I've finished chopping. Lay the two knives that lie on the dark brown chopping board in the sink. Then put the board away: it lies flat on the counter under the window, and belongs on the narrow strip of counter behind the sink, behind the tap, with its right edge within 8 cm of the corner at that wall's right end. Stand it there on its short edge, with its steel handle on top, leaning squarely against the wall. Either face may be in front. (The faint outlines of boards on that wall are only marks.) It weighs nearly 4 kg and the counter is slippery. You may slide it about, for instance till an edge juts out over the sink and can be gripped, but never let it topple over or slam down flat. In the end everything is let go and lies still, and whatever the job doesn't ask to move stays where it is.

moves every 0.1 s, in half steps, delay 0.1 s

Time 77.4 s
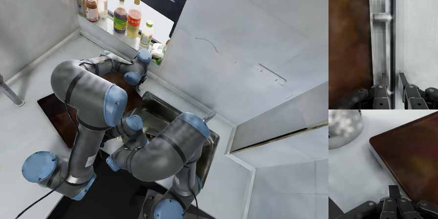C560 R468749317429569487482500598000 L528751410500600500577500564019

R483498506 L520498485500510500500
R483498506 L519496487502510499500
R484500508501502502500 L519496487502510499500
R484498508 L519496487499508498500
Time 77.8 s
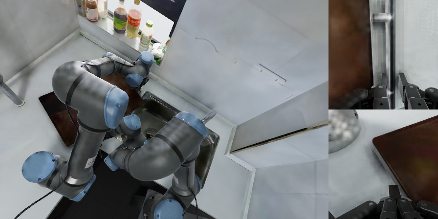C560 R465749318429569487483500598000 L531751408500600500580500559019

R484498508 L517496488499508498500
R484498508 L516496486499508498500
R484500510498502501500 L516496486502510499500
R484500510 L516496486500510500500
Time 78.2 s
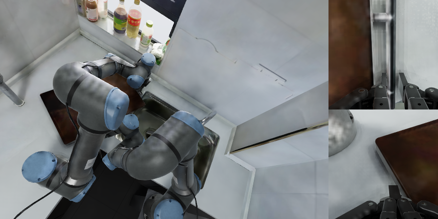C560 R462749319428568488483500599000 L533751406500600500583500555019

R484500510 L516498486500510500500
R482500510502502499500 L516498486500510500500
R482500510 L516498486499510498500
R484498510500504500500 L514498487499508498500
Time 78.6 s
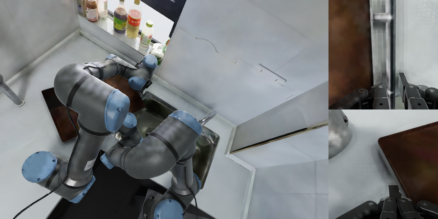C560 R459749321428569489485500599000 L535751404500600500586500550019

R488498508 L512496487499506498500
R489498506 L511496490
R493498505 L506496494
R497498503 L505498496
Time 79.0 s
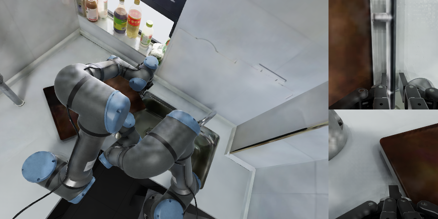C560 R458749322428568489486501599000 L536751402500600499588500548019

L504498499
L504498499
L504498499
L504498499
L504498499
L504498499
L504498499
L504498499
L504498499
L504498499
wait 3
R511500494500506500500
R522500490502510499500
R551500501501530497500
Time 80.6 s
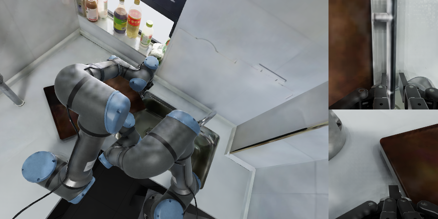C560 R459749322428568492489500599000 L537751402501600500588500548019

R569500516501544496500
R593500537498562494500
R604500549497566492500
R610500559497570492500
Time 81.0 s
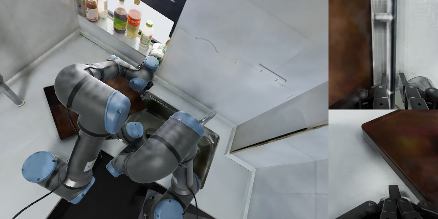C560 R474749327431571516523500597000 L537751402501600499588500548019

R608500562497570492500
R596500558496562495500
R584500553496552495500
R549500536497528499500
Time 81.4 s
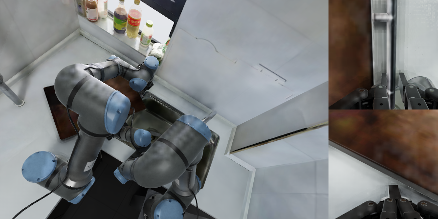C560 R492749338446574540559500581000 L537751402501600499588500548019

R524500521499512498500
R498500507
R489502504
R481500500 L501498497500504500500
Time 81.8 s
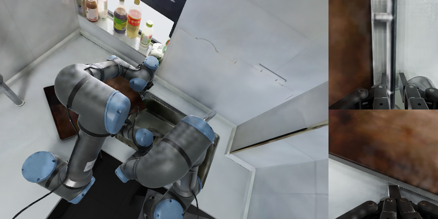C560 R494749342448574543563499578000 L537751402501600499588500548019

R480502496 L503498497
R482502496498498501500 L506498492500506500500
R484502497 L509498489500506500500
R485500499498496501500 L510498486500510500500
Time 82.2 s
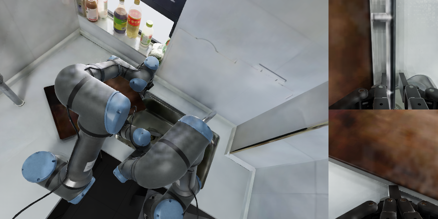C560 R491749341448574542563500578000 L537751401500600499589500545019

R487500498499496498500 L510498486500510500500
R487500498 L510498486500510500500
R487500498500496500500 L509498484500508500500
R487498498 L507500485500508500500
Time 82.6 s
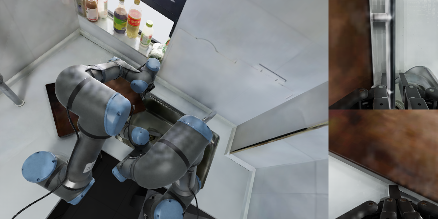C560 R490749341448575541561500579000 L539751399500600499592500540019

R485500499500494500500 L507500485500508500500
R487500500 L508500487499510498500
R486498503 L510500486499510498500
R487500500500496500500 L508498487497508499500
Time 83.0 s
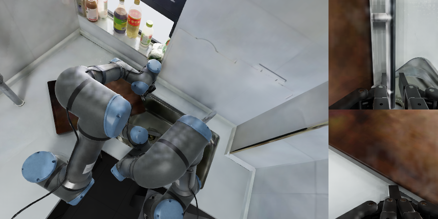C560 R488749341447575539559500581000 L540751397501600499594499535019

R485500501 L508500487498508501500
R485500501500494500500 L506500485497508499500
R488500502 L506498487497508499500
R488502502499496498500 L506498487497508499500
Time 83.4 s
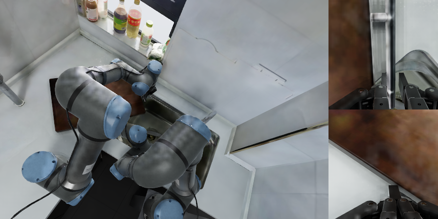C560 R485749342446575538557500582000 L541751394501600498595499531019

R489502504499496498500 L506500487496508499500
R487502505 L508500487497508499500
R486500503498496501500 L506500487496508499500
R489500504 L507500489497508499500
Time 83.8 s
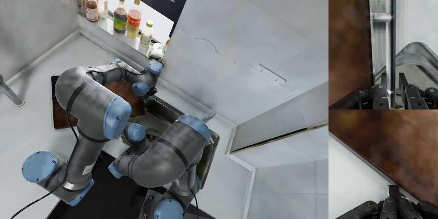C560 R483749343445575537556500583000 L543751392501600496597500526019

R489500504500496500500 L506500487496508499500
R489500506500496500500 L507500489497508499500
R489502506 L506500487496508499500
R489502506499496498500 L505500490496508499500
